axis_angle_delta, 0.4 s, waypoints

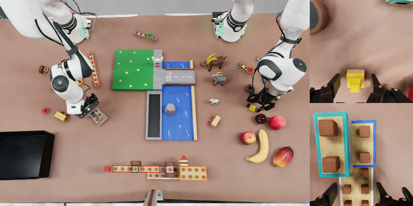R 525 -359 24, 0 0 -100, 71 -71 0, 72. L 527 587 15, 22 -13 -97, 51 86 0, 59. Camera 855 34 1047, -33 -1 -94, 0 100 -2

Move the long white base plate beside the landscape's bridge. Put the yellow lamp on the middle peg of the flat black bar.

right position: -0.5 0.0 0.6; rotation: 0.05 -0.98 0.19 0.3; gripper: 0.6
left rotation: -0.32 -0.12 0.94 0.1; gripper: 0.0
